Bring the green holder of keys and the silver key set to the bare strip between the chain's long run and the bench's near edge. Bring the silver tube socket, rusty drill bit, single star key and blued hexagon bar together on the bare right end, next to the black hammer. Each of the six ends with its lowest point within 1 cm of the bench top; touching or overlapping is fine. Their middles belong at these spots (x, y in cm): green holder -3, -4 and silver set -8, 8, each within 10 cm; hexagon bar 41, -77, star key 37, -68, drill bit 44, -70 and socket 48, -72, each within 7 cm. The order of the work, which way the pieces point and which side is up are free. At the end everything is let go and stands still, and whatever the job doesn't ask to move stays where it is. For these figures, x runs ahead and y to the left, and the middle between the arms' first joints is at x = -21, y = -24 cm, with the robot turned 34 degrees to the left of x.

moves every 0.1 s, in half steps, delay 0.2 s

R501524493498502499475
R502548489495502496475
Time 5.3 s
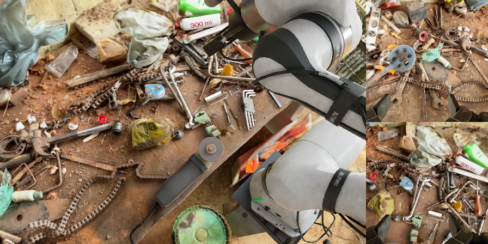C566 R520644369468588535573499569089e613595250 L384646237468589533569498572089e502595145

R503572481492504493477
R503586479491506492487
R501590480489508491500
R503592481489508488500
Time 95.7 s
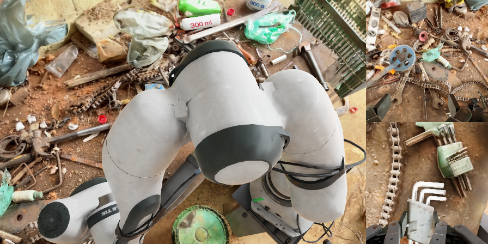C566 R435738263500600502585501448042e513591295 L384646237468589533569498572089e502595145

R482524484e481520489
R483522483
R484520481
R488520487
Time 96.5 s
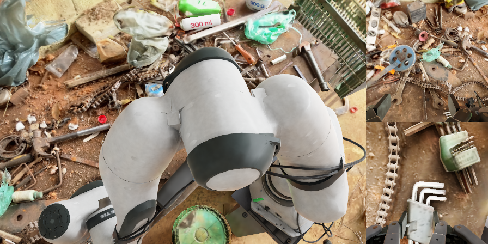C566 R434742261499600500585500448042e511593294 L384646237468589533569498572089e502595145

hold
R503498500
R503498500
R503498500
R503498500
R503498500
R504498501
R504498501
R503498503
R503498503
R503498503500500500515
R503496503500500500515
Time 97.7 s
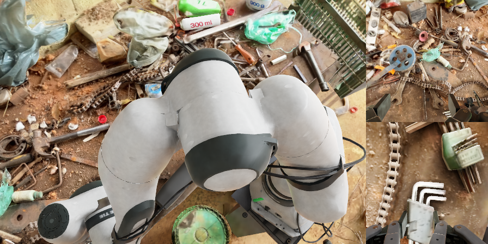C566 R433742261499600499585500448042e510594294 L384646237468589533569498572089e502595145

R503480503500500500515
R503462503500500500509
R503440503
R509424502e546456492
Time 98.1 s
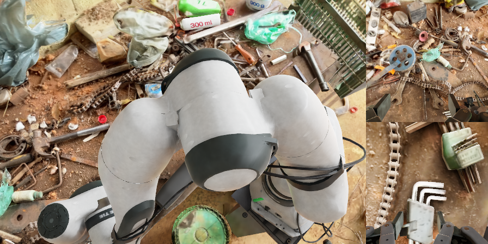C566 R433741261499600499585501448057e511593294 L384646237468589533569498572089e502595145

R514416502e553450493
R520412504
R523414504504500495532
R523416504504500495533
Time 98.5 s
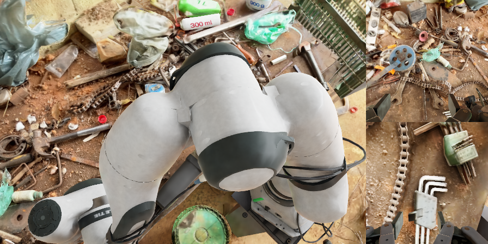C566 R431732261498600498585501447057e515589293 L384646237468589533569498572089e502595145

R523440504501498496530
R522464505501498496521
R520486507501498496511
R519498509
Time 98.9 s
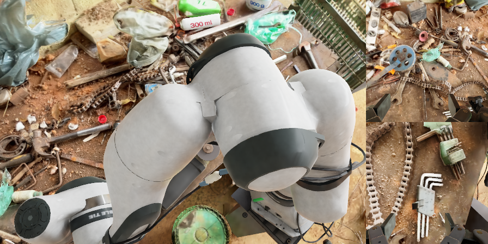C566 R431721260498600499585502447083e521584292 L384646237468589533569498572089e502595145

R518500507
R516500506
R512498505
R507496504
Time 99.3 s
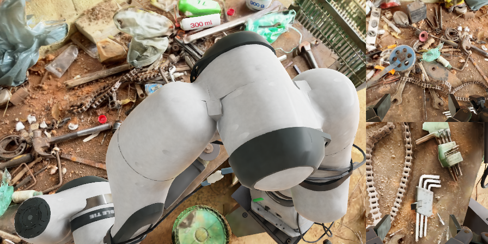C566 R432721261499600499585501448089e522583292 L384646237468589533569498572089e502595145

R503496503
R502496501
hold
hold
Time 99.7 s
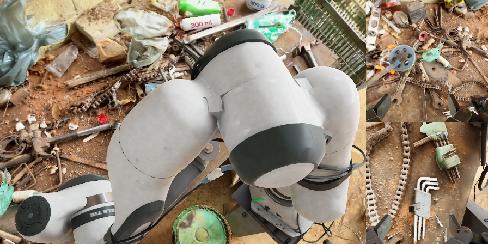C566 R433721261500600499585500448089e522583293 L384646237468589533569498572089e502595145

hold
hold
hold
hold
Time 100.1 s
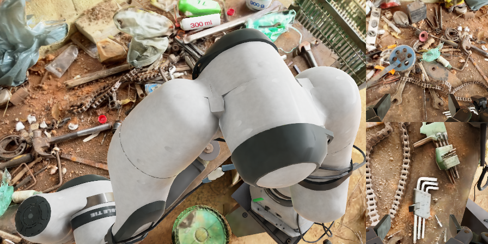C566 R434720261500600499585500448089e523582293 L384646237468589533569498572089e502595145

hold
hold
hold
hold
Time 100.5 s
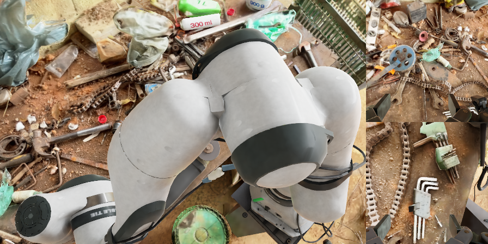C566 R434720261500600499585500448089e523582293 L384646237468589533569498572089e502595145

hold
hold
hold
hold
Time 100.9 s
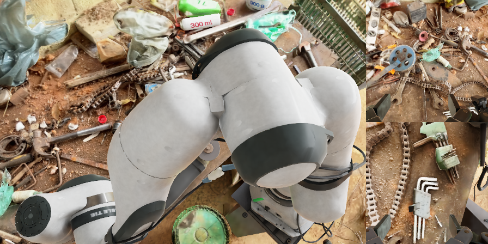C566 R434720261500600499585500448089e523582293 L384646237468589533569498572089e502595145

hold
